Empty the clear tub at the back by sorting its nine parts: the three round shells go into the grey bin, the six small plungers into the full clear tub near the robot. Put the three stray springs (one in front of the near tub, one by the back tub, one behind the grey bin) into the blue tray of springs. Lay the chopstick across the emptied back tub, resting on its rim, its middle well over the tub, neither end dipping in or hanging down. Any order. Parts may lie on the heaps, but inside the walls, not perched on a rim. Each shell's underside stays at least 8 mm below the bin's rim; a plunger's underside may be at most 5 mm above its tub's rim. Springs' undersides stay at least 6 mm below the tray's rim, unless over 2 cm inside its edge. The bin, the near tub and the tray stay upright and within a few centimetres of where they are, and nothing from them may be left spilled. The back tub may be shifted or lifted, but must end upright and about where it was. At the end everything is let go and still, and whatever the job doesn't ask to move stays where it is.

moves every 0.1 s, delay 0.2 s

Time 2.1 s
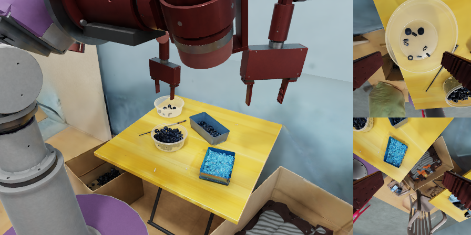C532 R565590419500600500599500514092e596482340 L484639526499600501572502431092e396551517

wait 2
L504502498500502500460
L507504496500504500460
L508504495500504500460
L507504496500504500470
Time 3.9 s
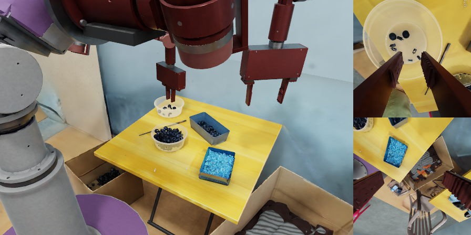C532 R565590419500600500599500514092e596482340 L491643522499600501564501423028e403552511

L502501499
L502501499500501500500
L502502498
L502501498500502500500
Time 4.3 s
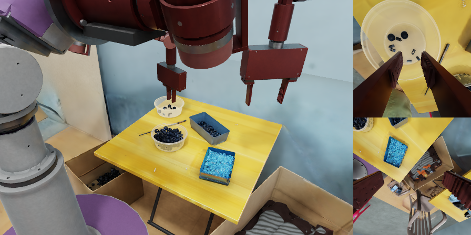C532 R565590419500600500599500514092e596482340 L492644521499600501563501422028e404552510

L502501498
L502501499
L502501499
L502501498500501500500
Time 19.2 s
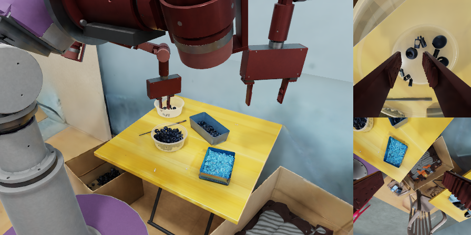C532 R565590419500600500599500514092e596482340 L484659526499600501589500546032e398558511

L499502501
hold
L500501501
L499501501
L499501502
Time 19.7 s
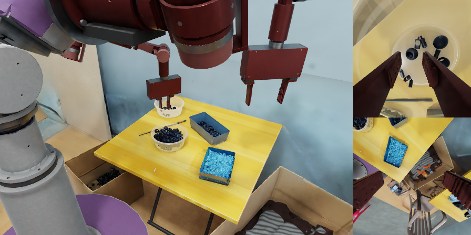C532 R565590419500600500599500514092e596482340 L483659526499600501589500546032e398558511

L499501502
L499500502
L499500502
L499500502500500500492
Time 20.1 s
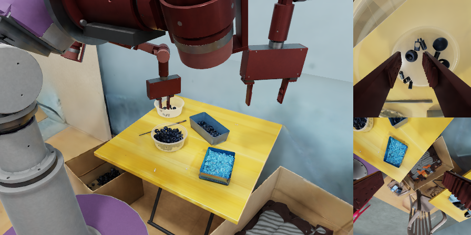C532 R565590419500600500599500514092e596482340 L483660527499600501589500545032e398559511

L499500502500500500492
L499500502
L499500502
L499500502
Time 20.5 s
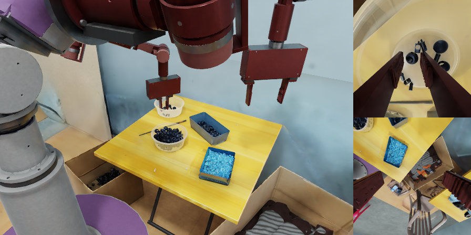C532 R565590419500600500599500514092e596482340 L483660527499600501589500545025e397559511

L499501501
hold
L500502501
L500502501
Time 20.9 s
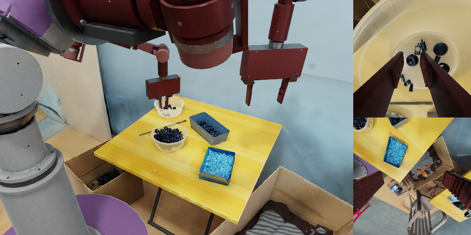C532 R565590419500600500599500514092e596482340 L482660528499600501589500545024e397559511

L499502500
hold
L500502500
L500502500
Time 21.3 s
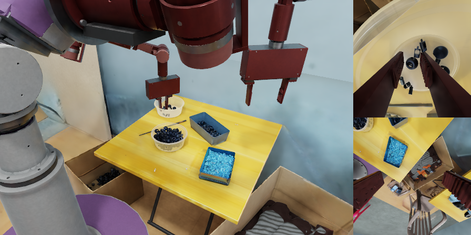C532 R565590419500600500599500514092e596482340 L482661529499600501589500546024e397559511

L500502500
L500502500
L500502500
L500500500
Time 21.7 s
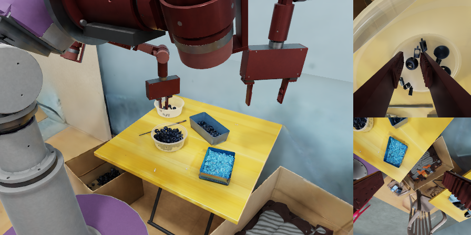C532 R565590419500600500599500514092e596482340 L482661528499600501589500546024e397559511

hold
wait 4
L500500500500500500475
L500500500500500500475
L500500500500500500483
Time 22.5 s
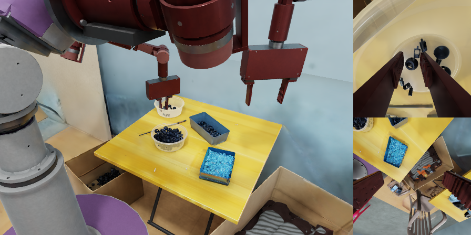C532 R565590419500600500599500514092e596482340 L482661528499600501589500545017e397559510

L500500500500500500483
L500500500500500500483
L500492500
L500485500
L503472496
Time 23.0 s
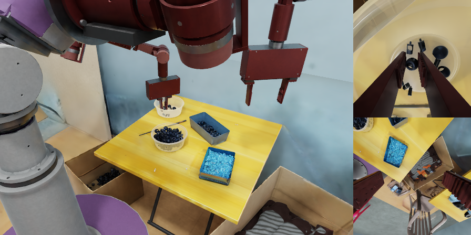C532 R565590419500600500599500514092e596482340 L482661528499600501589501545017e397558511

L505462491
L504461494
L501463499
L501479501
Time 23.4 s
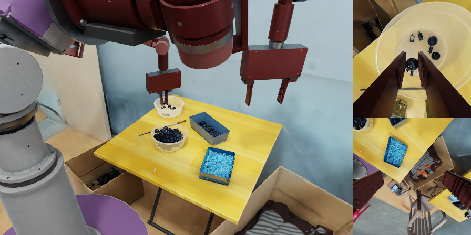C532 R565590419500600500599500514092e596482340 L483647525499600501589501545017e396554515

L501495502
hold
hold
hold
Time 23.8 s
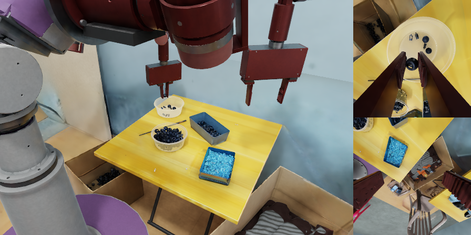C532 R565590419500600500599500514092e596482340 L484641526500600501589500545017e398553514

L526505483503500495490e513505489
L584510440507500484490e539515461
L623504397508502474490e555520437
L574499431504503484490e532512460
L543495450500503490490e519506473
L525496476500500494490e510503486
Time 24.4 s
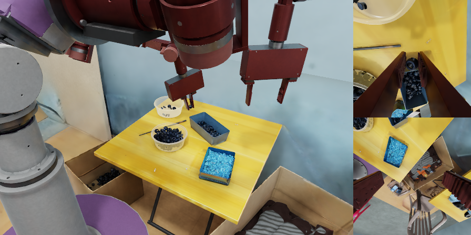C532 R565590419500600500599500514092e596482340 L519644496525596509587474543017e409557501

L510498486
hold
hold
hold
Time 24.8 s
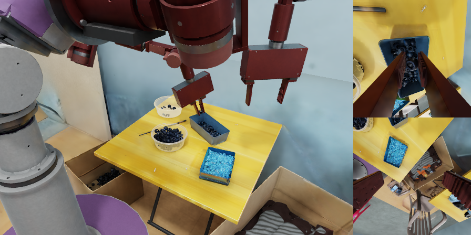C532 R565590419500600500599500514092e596482340 L525643491530595509585469543017e413558496

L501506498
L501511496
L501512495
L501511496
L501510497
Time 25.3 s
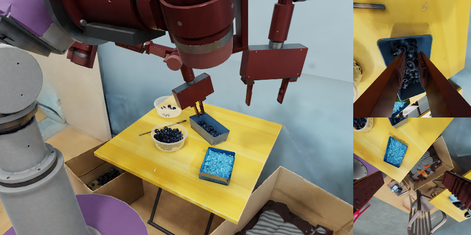C532 R565590419500600500599500514092e596482340 L526646490530595509585469543017e414559494

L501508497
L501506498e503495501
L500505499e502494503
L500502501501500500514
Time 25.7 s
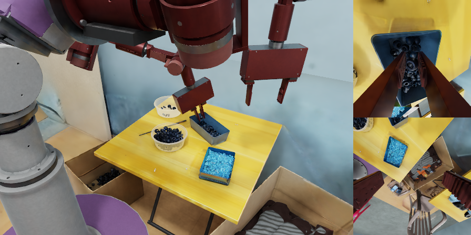C532 R565590419500600500599500514092e596482340 L526650488530595509585470543017e414560492

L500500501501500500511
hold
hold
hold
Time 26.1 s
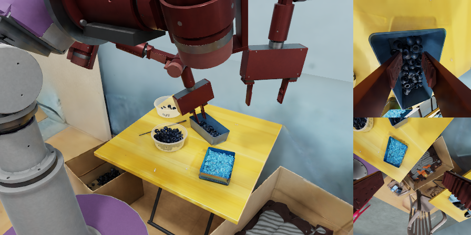C532 R565590419500600500599500514092e596482340 L526650489530595509585469543028e415559493

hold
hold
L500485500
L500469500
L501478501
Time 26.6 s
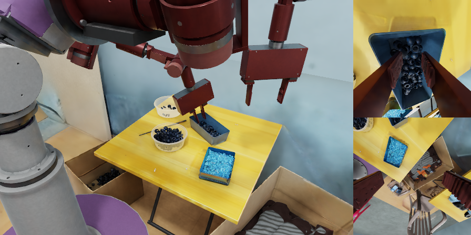C532 R565590419500600500599500514092e596482340 L526648488529595510585469542028e415558494

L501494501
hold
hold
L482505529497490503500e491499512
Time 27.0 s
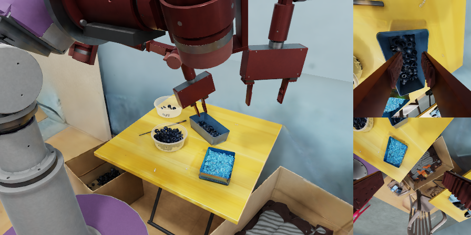C532 R565590419500600500599500514092e596482340 L527642488530595510585468542028e412555499

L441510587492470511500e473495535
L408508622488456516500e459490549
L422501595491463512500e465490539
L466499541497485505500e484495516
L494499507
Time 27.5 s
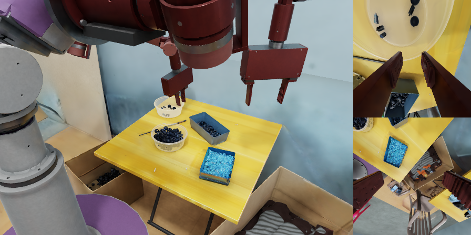C532 R565590419500600500599500514092e596482340 L497645527509599507556490582028e404554509

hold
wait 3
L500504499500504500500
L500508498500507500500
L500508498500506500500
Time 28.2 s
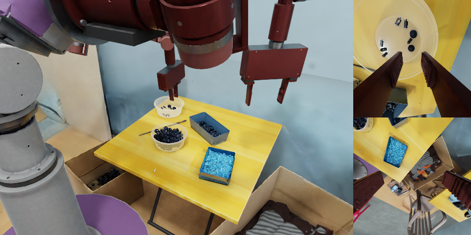C532 R565590419500600500599500514092e596482340 L496645528508600506557491582028e401553512

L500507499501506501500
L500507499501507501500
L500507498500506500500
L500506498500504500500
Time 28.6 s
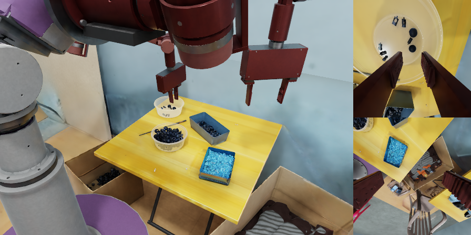C532 R565590419500600500599500514092e596482340 L496648528508600506565491575028e401554511

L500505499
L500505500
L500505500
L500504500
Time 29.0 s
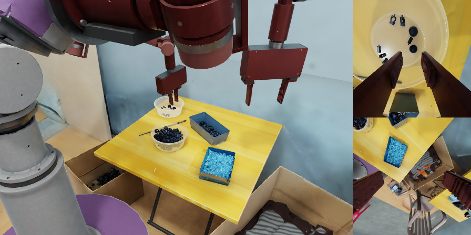C532 R565590419500600500599500514092e596482340 L495651528508600506568491573028e402554510

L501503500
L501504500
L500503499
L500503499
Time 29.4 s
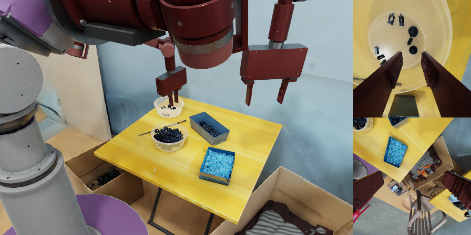C532 R565590419500600500599500514092e596482340 L496652528508600506568491573028e402555510

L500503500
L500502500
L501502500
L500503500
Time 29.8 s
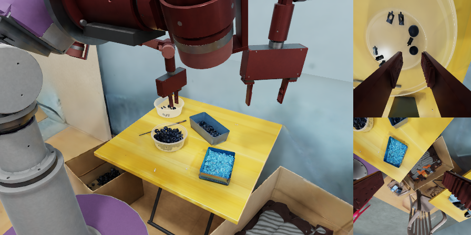C532 R565590419500600500599500514092e596482340 L496653528508600506568491573028e403555509

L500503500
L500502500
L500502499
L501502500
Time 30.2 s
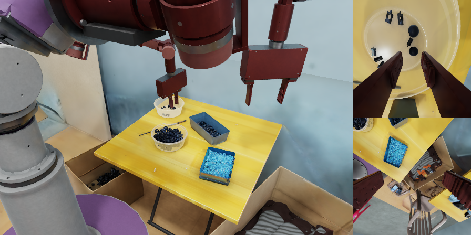C532 R565590419500600500599500514092e596482340 L496654528508600506568491573028e403556508

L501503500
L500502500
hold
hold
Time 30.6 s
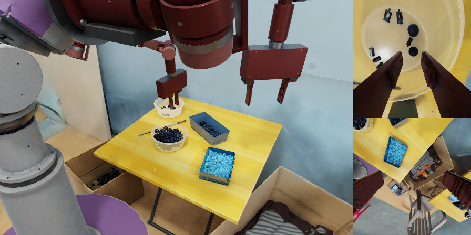C532 R565590419500600500599500514092e596482340 L496655528508600505568491573028e403556508

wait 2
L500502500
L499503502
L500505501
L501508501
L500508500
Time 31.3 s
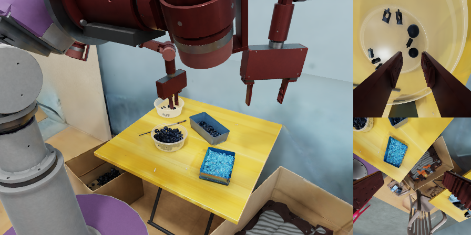C532 R565590419500600500599500514092e596482340 L496656528508600506568491573028e404557507

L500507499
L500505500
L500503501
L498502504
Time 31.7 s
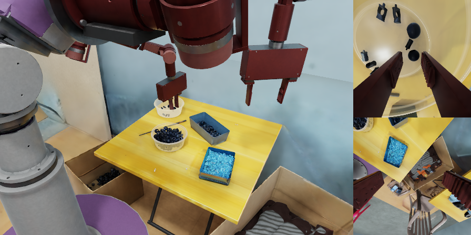C532 R565590419500600500599500514092e596482340 L496659528508600505568491573028e404557506

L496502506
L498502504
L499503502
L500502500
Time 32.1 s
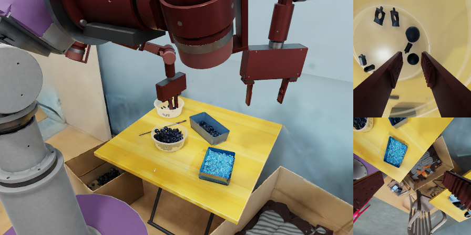C532 R565590419500600500599500514092e596482340 L495660530508600506568491573028e404558506

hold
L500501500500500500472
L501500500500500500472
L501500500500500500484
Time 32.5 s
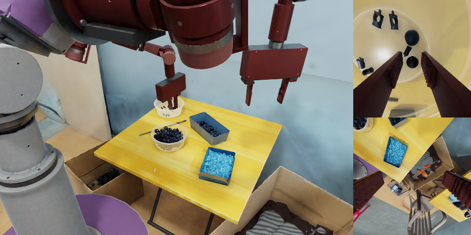C532 R565590419500600500599500514092e596482340 L495661530508600505568491573017e405558505

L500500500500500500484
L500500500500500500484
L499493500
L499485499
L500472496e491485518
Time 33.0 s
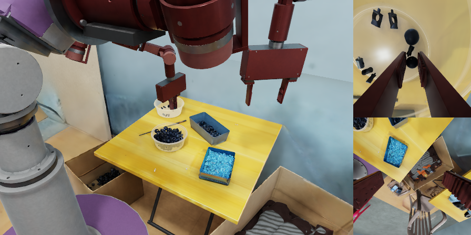C532 R565590419500600500599500514092e596482340 L495660530508600505568491573017e404557507

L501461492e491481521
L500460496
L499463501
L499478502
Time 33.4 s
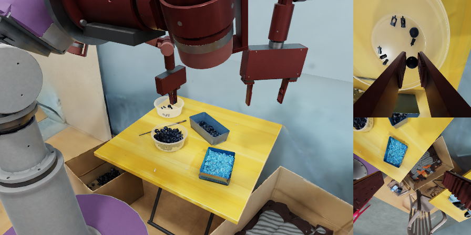C532 R565590419500600500599500514092e596482340 L495647526508600505568491573017e401552512

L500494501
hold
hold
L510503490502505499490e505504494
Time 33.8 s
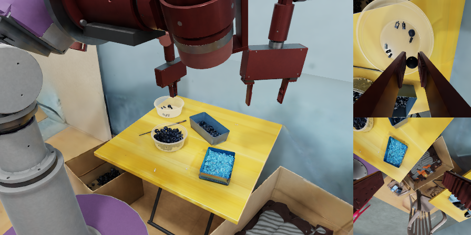C532 R565590419500600500599500514092e596482340 L495640528508600506568490573017e401550513

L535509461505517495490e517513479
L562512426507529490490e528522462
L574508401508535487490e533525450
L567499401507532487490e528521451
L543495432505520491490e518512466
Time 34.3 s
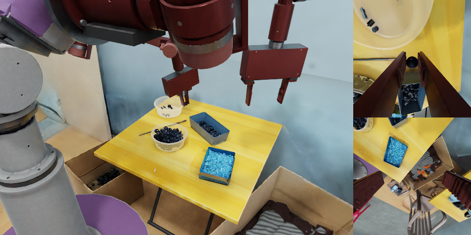C532 R565590419500600500599500514092e596482340 L517644502523597510587475541017e408556503

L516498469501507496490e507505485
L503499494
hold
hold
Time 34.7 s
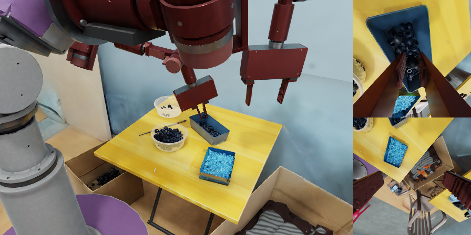C532 R565590419500600500599500514092e596482340 L528643483533594508591466523017e414560492

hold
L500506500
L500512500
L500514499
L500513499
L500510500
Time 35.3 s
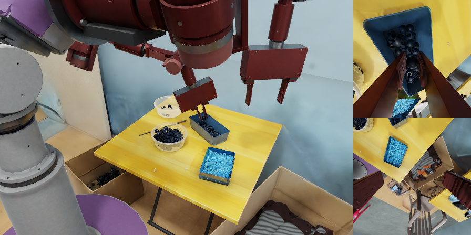C532 R565590419500600500599500514092e596482340 L528647484533594508591466524017e414561492

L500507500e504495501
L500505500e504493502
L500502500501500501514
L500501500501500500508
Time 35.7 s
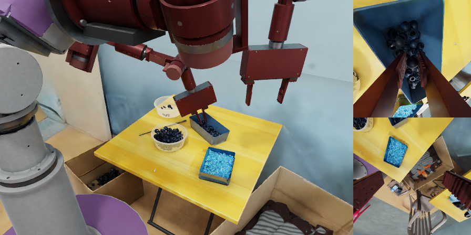C532 R565590419500600500599500514092e596482340 L528650483533594508591466524017e415561491

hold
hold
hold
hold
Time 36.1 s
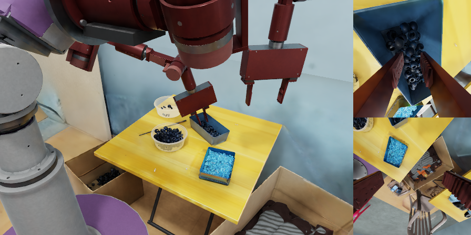C532 R565590419500600500599500514092e596482340 L528650484533594509591466524025e415560491

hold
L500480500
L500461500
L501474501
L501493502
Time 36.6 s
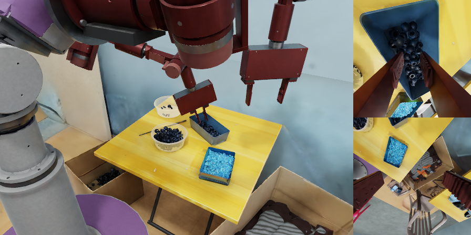C532 R565590419500600500599500514092e596482340 L528643483533594509591466523025e415559493

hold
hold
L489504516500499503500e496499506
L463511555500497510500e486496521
